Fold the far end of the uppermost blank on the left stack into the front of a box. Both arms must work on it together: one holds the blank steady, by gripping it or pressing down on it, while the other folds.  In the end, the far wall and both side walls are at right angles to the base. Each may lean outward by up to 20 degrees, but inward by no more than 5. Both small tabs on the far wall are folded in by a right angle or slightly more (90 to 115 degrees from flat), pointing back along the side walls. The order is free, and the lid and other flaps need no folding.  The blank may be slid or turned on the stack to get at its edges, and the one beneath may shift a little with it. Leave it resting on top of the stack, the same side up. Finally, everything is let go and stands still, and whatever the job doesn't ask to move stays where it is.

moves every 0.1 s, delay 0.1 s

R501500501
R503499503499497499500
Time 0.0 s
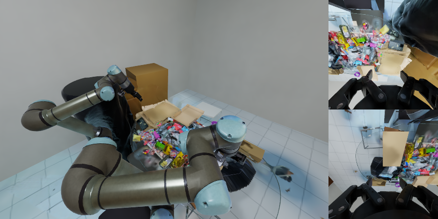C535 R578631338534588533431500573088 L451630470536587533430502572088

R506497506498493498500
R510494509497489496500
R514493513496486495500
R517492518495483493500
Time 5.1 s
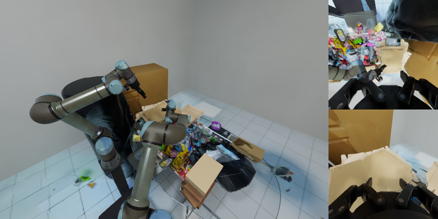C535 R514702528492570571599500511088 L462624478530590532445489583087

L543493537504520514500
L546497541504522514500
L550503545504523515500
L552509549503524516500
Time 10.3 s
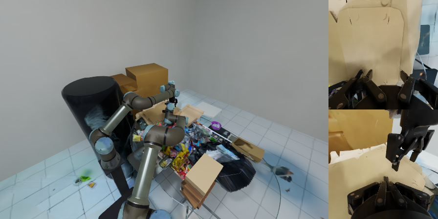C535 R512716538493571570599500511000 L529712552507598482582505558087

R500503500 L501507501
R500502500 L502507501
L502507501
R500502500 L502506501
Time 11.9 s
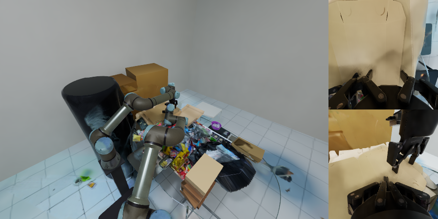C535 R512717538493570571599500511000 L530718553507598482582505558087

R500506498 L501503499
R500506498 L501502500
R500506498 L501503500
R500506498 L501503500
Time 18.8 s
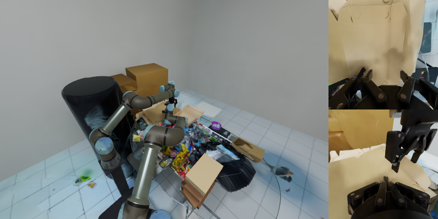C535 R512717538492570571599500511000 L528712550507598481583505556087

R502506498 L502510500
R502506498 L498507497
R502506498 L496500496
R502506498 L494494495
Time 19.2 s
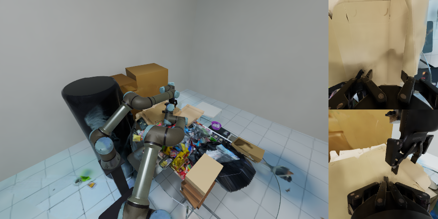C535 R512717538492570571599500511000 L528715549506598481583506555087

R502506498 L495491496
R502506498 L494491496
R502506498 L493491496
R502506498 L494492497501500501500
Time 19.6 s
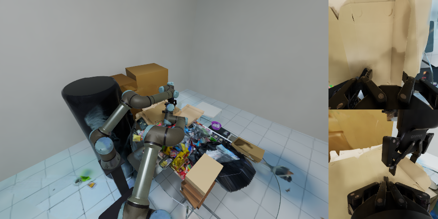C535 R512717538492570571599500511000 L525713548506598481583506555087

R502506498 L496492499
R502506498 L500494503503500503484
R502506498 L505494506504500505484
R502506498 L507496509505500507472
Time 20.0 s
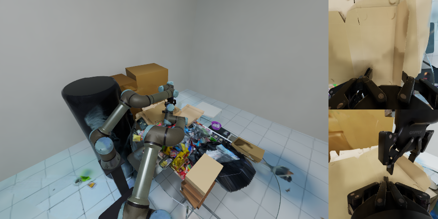C535 R512717538492570571599500511000 L524710548503599484583507555072

R502506498 L507499509504500507486
R502506498 L507499509504501506475
R502506498 L508498509504501506486
R502506498 L507499508504501506473
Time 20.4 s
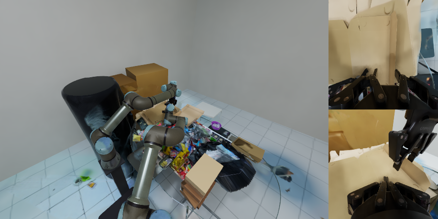C535 R512717538492570571599500511000 L527710552494599488583512555046

R502506498 L507499508504500506485
R502506498 L504499505503500504463
R502506498 L503499502501500502476
R502506498 L501500499500500500477
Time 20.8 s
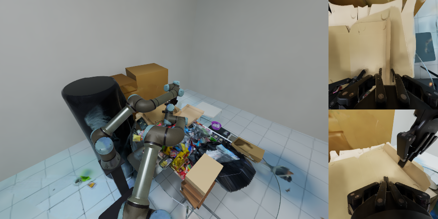C535 R512717538492570571599500511000 L528710554488599492582515556014

R502506498 L502499500500500499494
R502506498
R502506498 L501497500
R502506498 L501498500
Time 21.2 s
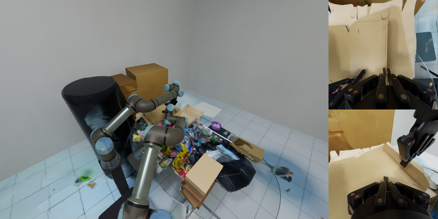C535 R512717538492570571599500511000 L528710554488599492582514556008

R502506498
R502506498
R502506498
R502506498
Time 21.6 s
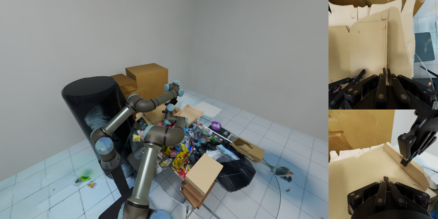C535 R512717538492570571599500511000 L528709554489599492582514556008

R502506498 L500502500500500501492
R502506498 L500501500500500501492
R502503498 L500500500500500500492
R501500498
R501497498
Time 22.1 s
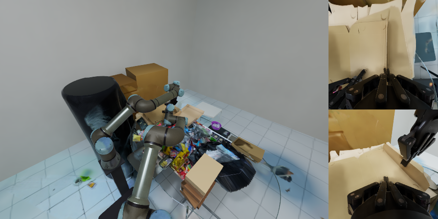C535 R512717538492570571599500511000 L528710554488599492582514556003

R500494498
R497493497500502500500 L500497500
R494492497501504500500 L500494500
R488493497503506500500 L499495499500503501497
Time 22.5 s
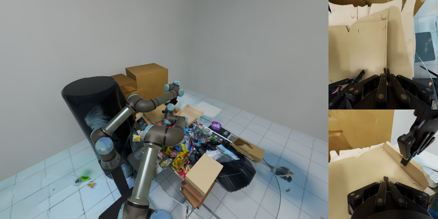C535 R511716537494571570600500509000 L528709553489599492582514556003

R486494496503507500500 L498498497500506501497
R486495496503506500500 L498501496500507502497
R487495496503506500500 L499500495499506501497
R488495497503506500500 L499498496500506501497
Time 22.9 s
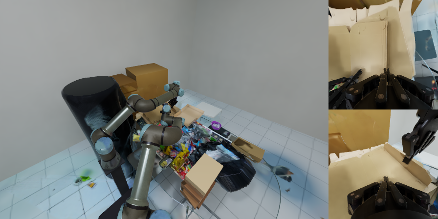C535 R506716536499568573600500501000 L528709552487599492585516550003

R488495497503506500500 L499500496499506501497
R491494498502504499500 L499499497500504501497
R492495498502504499500 L499498498500503500497
R492495498502504500500 L499501497500503501497
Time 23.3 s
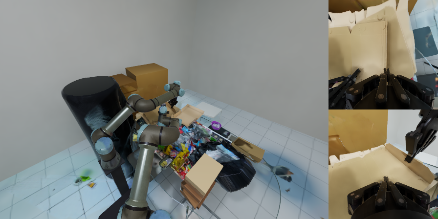C535 R503716535504567574600500495000 L527709551485599492588517545003

R491495498503504500500 L499498497500504501497
R492495498503503500500 L500498497500504501497
R493495498502503500500 L499501497500504500497
R496495499
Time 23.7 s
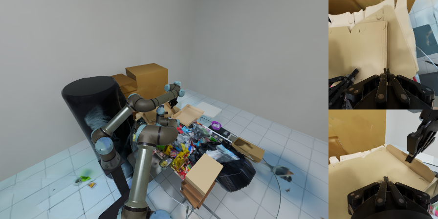C535 R500716534508565576600500490000 L527709550484598492590518541003

R496496499501502500500
R496496499502502500500 L500499500
R494497499502503500500 L500500500
R495497499
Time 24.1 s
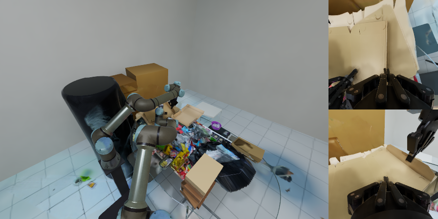C535 R498716533510564576599500487000 L527709550484599493590517540003

R496497499501502499500 L500501500
R497498499
R496497499501502500500 L500502500
R497498500
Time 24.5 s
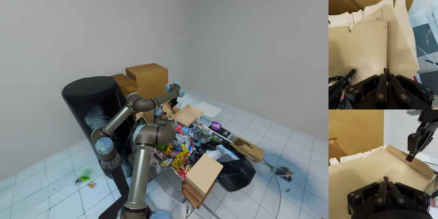C535 R497716533512563576599499485000 L527709550484599493590517540003

R498499500
R500499500
R500500500
R500502500
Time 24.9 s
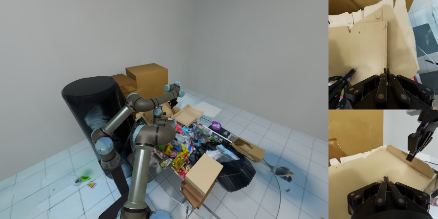C535 R496716533512563577599500484000 L527710550484599493590517540003

R500502501
R500502500
R500503500
R500503500
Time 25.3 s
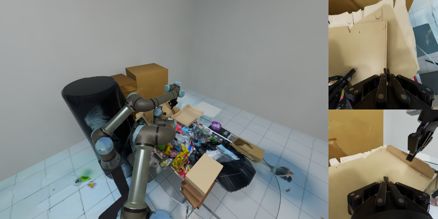C535 R496717533512563577599500484000 L527710550484599493590517540003

R500504500
R500505500
R500506499
R500506499
R500506499
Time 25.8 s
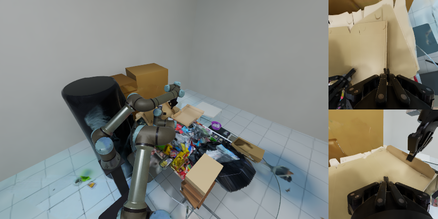C535 R496717533512562577599500484000 L527710550484599493590517540003

R500506499
R500505499
R500505499
R500506499
R500506499
R500505499
R500505499
R500506499
R500506499
R500505499
R500505498
R500505498 L500500500500500500530
R500506499 L500500500500500500530
R500506499 L500500500500500500530
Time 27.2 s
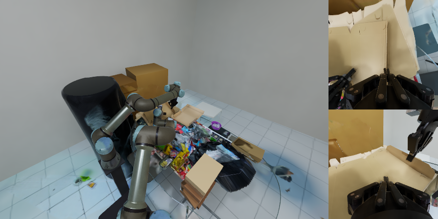C535 R496717533512562577599500484000 L527710550484599493590517540009

R500505499 L500500500500500500517
R500506498
R500506498
R500506498
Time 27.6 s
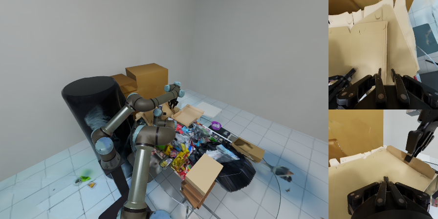C535 R496717533512562577599500484000 L527710550484599493590517540033

R500505498
R500505498
R500506498
R500506499
R500505499
R500505499 L496501505500498500521
R500506498 L493502510501496500521
R500506498 L493502510501496500520
R500505498 L493504511502497500515
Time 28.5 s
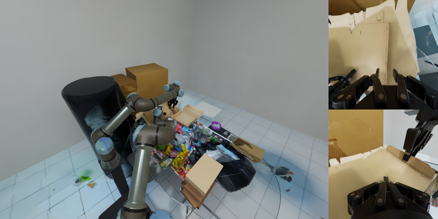C535 R496717533512562578599500484000 L525709552485599493589517543054

R500506499 L492504512502496500508
R500506499 L490505515502495499508
R500505499 L490503514502495499500
R500506498 L493504511501497499500
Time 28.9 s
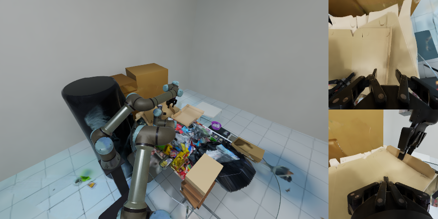C535 R496717533512562577599500484000 L523710556486599495587515547062

R500506498 L492503511501496500508
R500505498 L492502513502496500508
R500505499 L490505514502495500508
R500506499 L491505515502495499500
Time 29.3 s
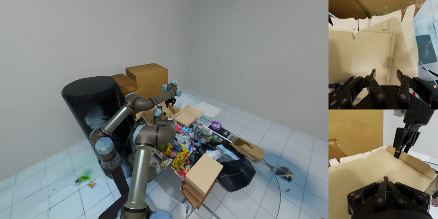C535 R496717533512562578599500484000 L520711560486599497585513552070

R500506498 L492504511501496499500
R500505498 L492505511501496500508
R500505498 L492504512502496500508
R500506499 L490504515502495500508
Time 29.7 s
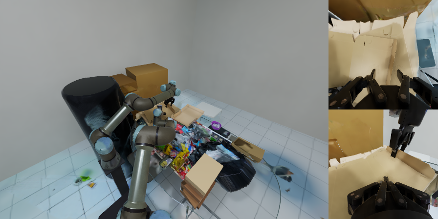C535 R496717533512562578599500484000 L517712564487599498582512556078

R500506499 L490505515502495499500
R500505499 L492504511501496499500
R500505498 L492505511501496500506
R500506498 L492504512501496500506
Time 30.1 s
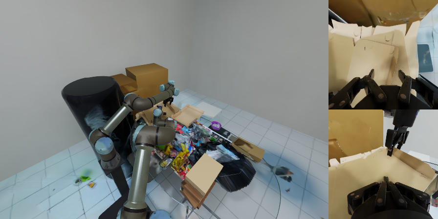C535 R496717533512562577599500484000 L514712568489599499579510561078

R500506498 L490505515502495500506
R500506499 L492504511502496499500
R500505499 L492505511502495499500
R500505498 L491505511502494499500
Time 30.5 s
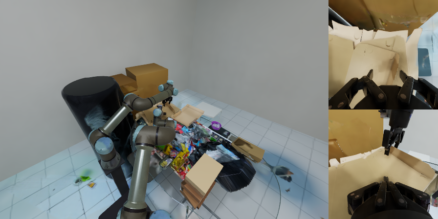C535 R496717533512562577599500484000 L511714573489599501576508565084

R500506498 L492502510502494499500
R500506498 L491505510503493500500
R500506499 L490504511503492499500
R500505499 L491503510503493499500
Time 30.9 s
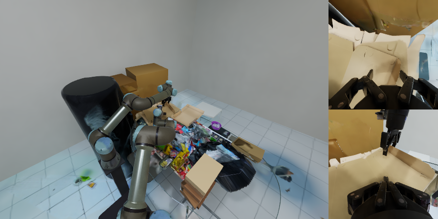C535 R496717533512562577599500484000 L509715576490599502571506570084

R500505499 L491503509503493499500
R500506498 L490504509504491499500
R500506498 L490504510504491499500
R500505498 L491502505503488499500
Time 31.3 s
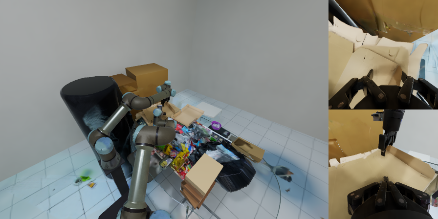C535 R496717533512562577599500484000 L506717579491599506563501577084

R500505499 L492501501502485500500
R500506499 L491501496501479500500
R500506499 L492500494501478500500
R500505498 L495500491501477500500
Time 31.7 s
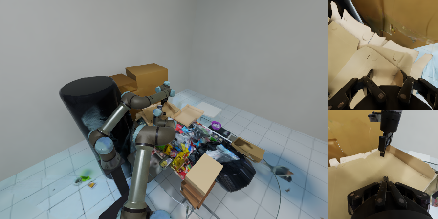C535 R496717533512562577599500484000 L504717579490599506546499589084

R500505498 L498500491502477500500
R500506498 L501500492502477500500
R500506499 L501500492501478500500
R500505499 L502500492501478501500
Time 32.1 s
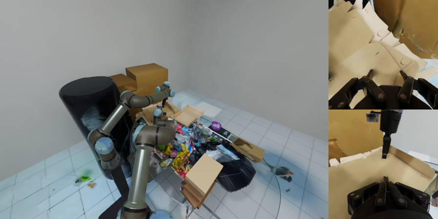C535 R496717533512562577599500484000 L503717576488599505519497598084

R500505499 L503500491501478501500
R500506499 L505500492502477501500
R500506499 L505501492502478500500
R500505499 L506500492502478501500
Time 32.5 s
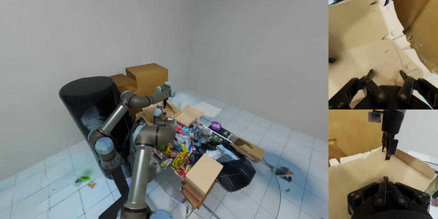C535 R496717533512562577599500484000 L504718572486599503487496599084

R500505498 L507501492502478501500
R500506498 L508500493502477501500
R500506498 L508504493502477501500
R500506499 L508503494502479501500
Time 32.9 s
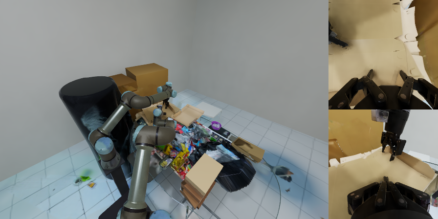C535 R496717533512562577599500484000 L506717569484599501459493591084

R500505499 L508503495502481501500
R500505499 L505502498501489501500
R500506498 L502502499500495501500
R500506498 L496502502499503500500
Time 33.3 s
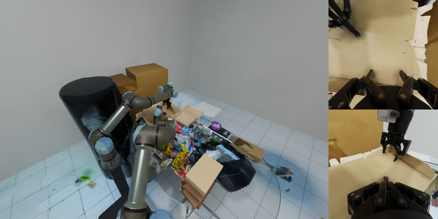C535 R496717533512562577599500484000 L508717568483599500445491583084

R500505498 L492501504497506500500
R500505499 L487500506496509500500
R500506499 L485497507495509500500
R500506498 L488500505496508500500
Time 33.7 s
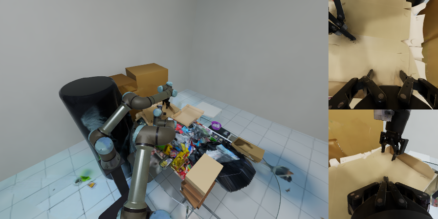C535 R496717533512562577599500484000 L505717570483598497453494588084

R500505498 L489500506496507500500
R500505498 L490501505497507500500
R500506499 L488500506496507500500
R500506499 L489500505497507500500
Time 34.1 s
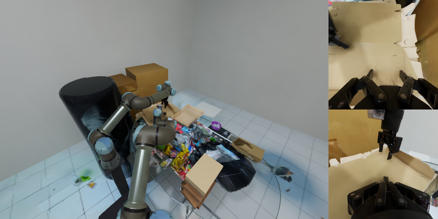C535 R496717533512562578599500484000 L501716571483598495460498592084

R500505499 L490500505497506500500
R500505498 L491501504497506500500
R500506498 L492499504497505500500
R500506498 L493501503498504500500
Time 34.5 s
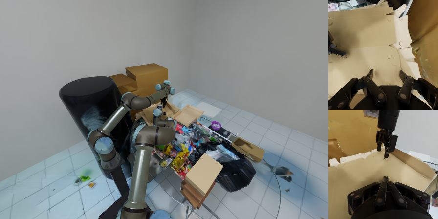C535 R496717533512562577599500484000 L498715573482598492468502595084

R500505499 L494503503498503500500
R500505499 L494504504498503500500
R500506498 L494502505498503500500
R500506498 L494504503
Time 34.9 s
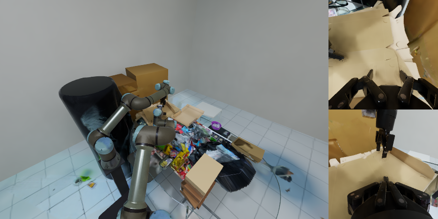C535 R496717533512562577599500484000 L496715573482598491473504596084

R500505498 L494503503499502500500
R500505499 L495504503499502500500
R500506499 L496501503
R500506499 L498503502
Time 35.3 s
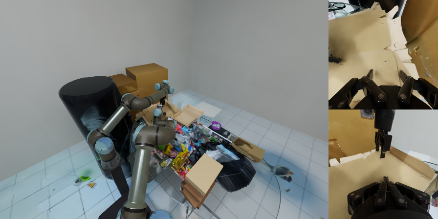C535 R496717533512562577599500484000 L495716574482598490475505597084

R500505498 L498505501
R500505498 L499505501
R500506498 L499506501
R500506499 L499505501
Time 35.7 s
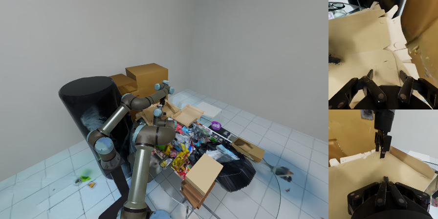C535 R496717533512562577599500484000 L495716574482598490476505597084

R500505499 L499506501
R500505499 L498506501
R500506498 L498506501
R500506498 L498506500
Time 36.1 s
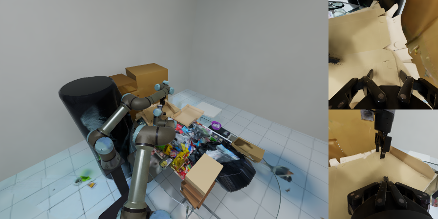C535 R496717533512562577599500484000 L495717575482598490476505597084

R500505498 L499505501
R500505499 L499504501
R500506499 L499503501
R500506499 L499505500
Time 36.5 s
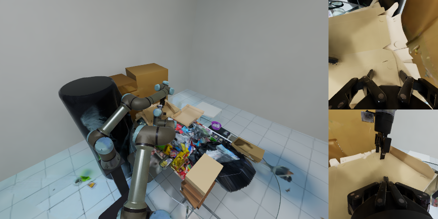C535 R496717533512562577599500484000 L495718575482598490476505597084

R500505498 L499504500
R500505498 L499503500
R500505498 L499503500
R500505499 L499503500
R500505499 L499503500
R500505499 L499503500
R500505499 L499503500
R500505499 L499503500
R500505499 L499503500
R500505499 L499503500
R500505499 L499503500
R500505499 L499503500
R500505499 L499503500
R500505499 L500503499
R500505499 L501502497
R500505499 L502502495
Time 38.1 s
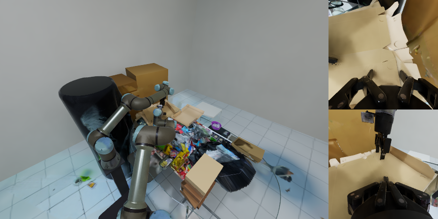C535 R496717533512562577599500484000 L495719575482598490476505597085

R500505499 L503501493
R500505499 L504501494
R500505499 L504501495
R500505499 L503501496
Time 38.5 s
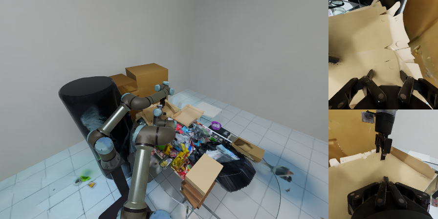C535 R496717533512562577599500484000 L495719573482598491475505597085

R500505498 L502501496
R500505498 L502501497
R500505499 L502500497
R500505499 L502499497
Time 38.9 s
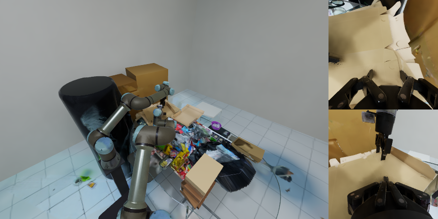C535 R496717533512562577599500484000 L495719573482598491475505597085

R500505499 L502498497
R500506499 L502496497
R500505499 L502494497
R500505499 L503492496
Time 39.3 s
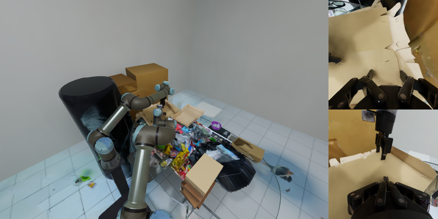C535 R496717533512562577599500484000 L496717573482598490475505597085

R500505499 L503491495
R500505499 L503490495
R500505499 L503490494
R500505499 L504490494
